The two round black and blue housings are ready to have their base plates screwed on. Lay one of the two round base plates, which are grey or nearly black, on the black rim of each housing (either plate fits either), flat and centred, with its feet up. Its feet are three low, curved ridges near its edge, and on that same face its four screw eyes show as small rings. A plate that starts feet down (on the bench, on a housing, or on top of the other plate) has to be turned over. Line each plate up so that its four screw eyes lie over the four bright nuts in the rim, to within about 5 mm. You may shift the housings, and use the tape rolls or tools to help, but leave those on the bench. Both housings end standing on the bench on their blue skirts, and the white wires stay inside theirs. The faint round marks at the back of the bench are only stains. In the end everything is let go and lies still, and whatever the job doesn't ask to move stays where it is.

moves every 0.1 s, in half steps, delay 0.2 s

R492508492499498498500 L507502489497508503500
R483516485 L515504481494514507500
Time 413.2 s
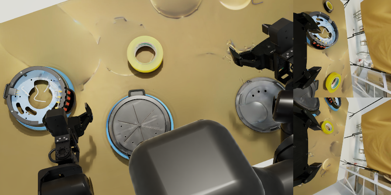C581 R567721329455559567584502554108e595714216 L437755285486559579599501516108e465709160

R465530468495486488493 L522506471489538520492
R451540452491474481493e565472488 L528508464485558531492e360450465
R439548440490462475477e590464503 L525506459487572542479e334428470
R437552435491456471481 L530506456488578546483
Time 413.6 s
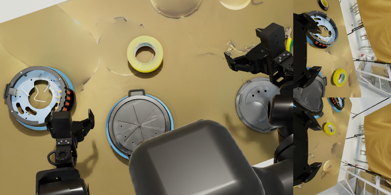C581 R563725325455562563580498559105e598712214 L440756281495562578599511497104e455705156

R433554432491452471466 L531506452494580546472
R431554432491450473476 L533506453497582541481
R431554432490448475462 L530514448500582539472
R433554434492448475474 L526512451504582538481
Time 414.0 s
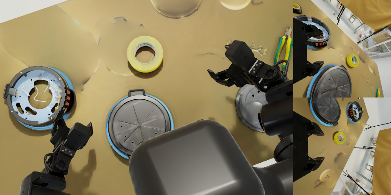C581 R550735312452575545558489581073e615705220 L445755274515568572574540446077e425689154

R435554435493446480462 L526514449509582536472
R435554435493444481475 L525514453514582535480
R437556440492444483471 L524516457518582532476
R439556442492442485483 L525516461521584528485
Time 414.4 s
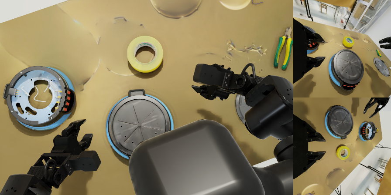C581 R537746299452585522522487597030e624700236 L452756265536571561519558421045e406673162

R447556449490442489483 L520518470526582526489
R452556456492442492492 L521516477532580521495
R463554467491452494500 L520518487529570514500
R470552473491460495500 L520518495527560509500
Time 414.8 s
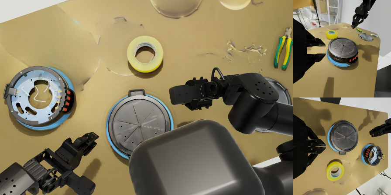C581 R525758287455589497480494598001e622698253 L458760256555570545461569440025e400669172

R479540484494476498500 L520516503520538503500
R488530491496490499500 L517516507511520499500
R495514495 L512510501502508499500
R497504497 L503502503
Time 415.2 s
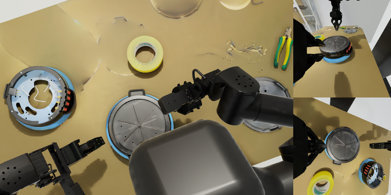C581 R520767282460590482458499591000e618699260 L462764254566567533440574470024e402677176

hold
hold
hold
hold
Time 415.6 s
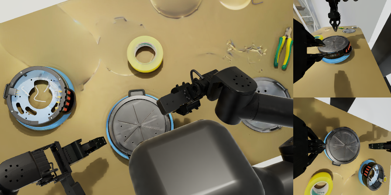C581 R519768282460590481457500590000e617700260 L463764254567567533439574472024e402679177

R506516500
R513532499
R507538496
R497536495
R484522491
R480510489
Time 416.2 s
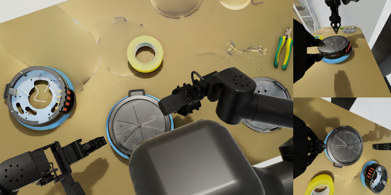C581 R520773282460590481457500590000e617701259 L463764254567567533439574472024e402679177

R480502490
R482500491
R484500491
R486500490
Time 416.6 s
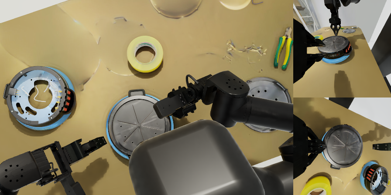C581 R516775280460590481457500590000e614703259 L463764254567567533439574472024e402679177

R488490491
R492480492
R471480484
R454486479
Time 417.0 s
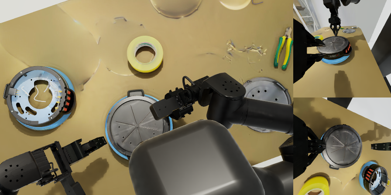C581 R514774279460590481458500591000e611704259 L463764254567567533439574472024e402679177

R462490479
R486494492
R500498500
hold
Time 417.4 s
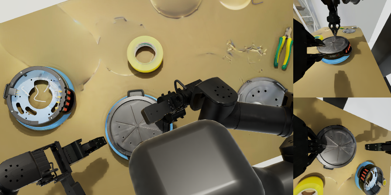C581 R508772276460590481457500590000e607707259 L463764254567567533439574472024e402679177

R499504502
R499510502
R499512502
R498510501
R498512499
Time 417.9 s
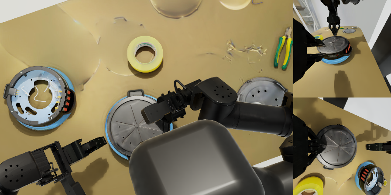C581 R508773276460590481457500590000e607707259 L463764254567567533439574472024e402679177

R498512499
R502514499
R505518497
R507518498
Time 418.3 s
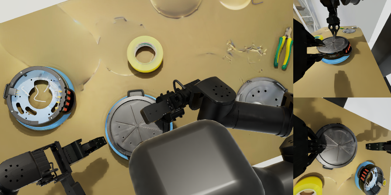C581 R507774276459589481457499590000e607707259 L463764254567567533439574472024e402679177

R500500500500500500500
hold
hold
hold
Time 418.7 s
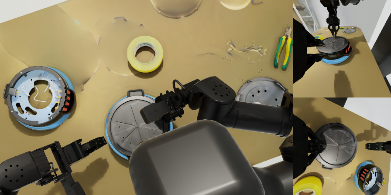C581 R507774276459589481457499590000e607707259 L463764254567567533439574472024e402679177

hold
R508490494
R513480489
R534478468501526498500
R552482452501550496500
R558498431498564499500
R554512436497574503500
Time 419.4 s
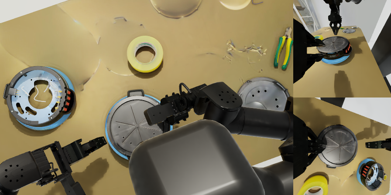C581 R512771274458590488469498595000e610707253 L463764254567567533439574472024e402679177

R533526447495558505500
R514534462493538502500
R495524488498520501500
R485512496498506501500
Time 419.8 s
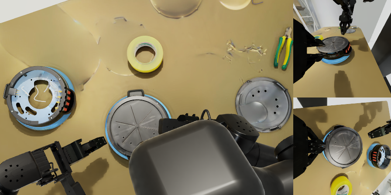C581 R520773264456589507511498599000e614707228 L463764254567567533439574472024e402679177

R478502504
R478500504
R478500504
R481500503
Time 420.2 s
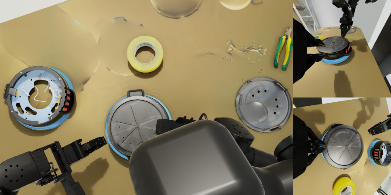C581 R517776264456589508516499599000e610709223 L463764254567567533439574472024e402679177

R487490501
R492480500
R467478506
R447484511
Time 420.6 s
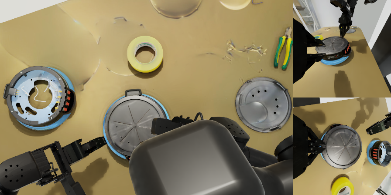C581 R515774264456589508516499599000e607711225 L463764254567567533439574472024e402679177

R458492510e457520507
R484496506e480508497
hold
hold
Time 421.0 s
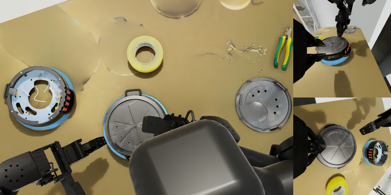C581 R508772265455589508516499599000e601714227 L463764254567567533439574472024e402679177

hold
R498506501
R498510501
R499512502
R499512502
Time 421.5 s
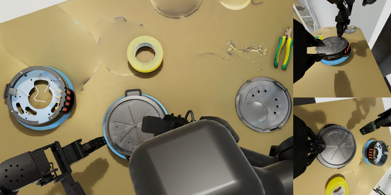C581 R508772265455589508516499599000e601714227 L463764254567567532439574472024e402679177

R500512500
R500512500
R504514499
R507518498e494500484
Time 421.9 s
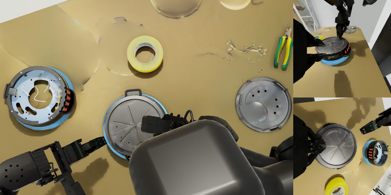C581 R507774266454589508516499599000e601714226 L463764254567567532439574472024e402679177

R500500500500500500500
R500500500
hold
hold
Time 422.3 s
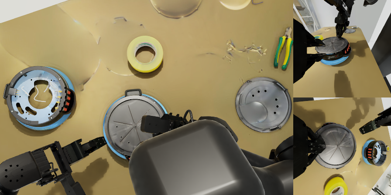C581 R506774266454588509516499599000e600714224 L463764254567567532439574472024e403679177

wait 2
L510534503500498500500
L517568505502494501500
L522552504
L517522507
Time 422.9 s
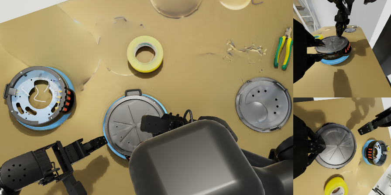C581 R506774266454588508516499599000e600714224 L464769255566567534439574472024e404682177

L510504511
L511502507
L509502506
L509500505
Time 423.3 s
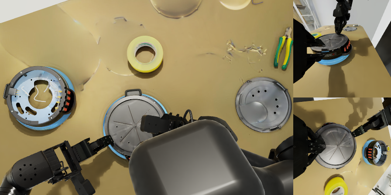C581 R506774266454588508516499599000e600714224 L468773256566567535440574471024e408687177

L503500503
L503500503
L503500503
hold
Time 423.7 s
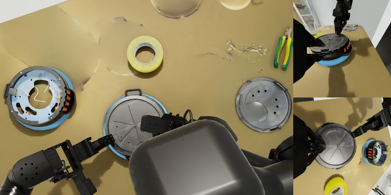C581 R506774266454588508516499599000e600714224 L469773257566567534440574471024e408688177

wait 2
L504498501
L505494503
L507490504505500491500
L507486504510500480500
R501500498 L504486501515500469500
R501498498 L504484499519500460500
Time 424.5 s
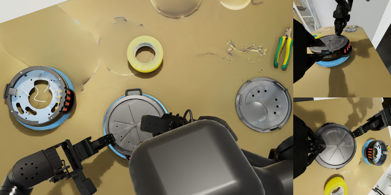C581 R506774266454588509516499599000e600714224 L469772257568564536442577473024e408688177

L502486499520500458495
L502488501519500460495
R499498498 L503490503514498471493
R499498498 L505490505510498478495
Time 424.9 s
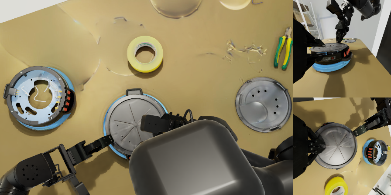C581 R506774267454588509516499599000e600714224 L469769257582538542465593485023e410691178

L501498502505500491500
Re501498490
Re501498490
hold
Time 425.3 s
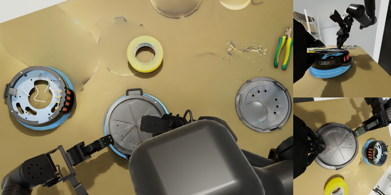C581 R506773266454589508516499599000e600714224 L470768257586524545478597490017e412694180

hold
hold
hold
hold
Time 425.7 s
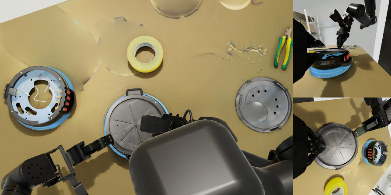C581 R506773266454588508516499599000e599714224 L470768257586524545478597490017e412694180

hold
hold
R500492500 L500502500500500500493
R500484500 L500504500500500500493
R500472500 L500504500500500500484
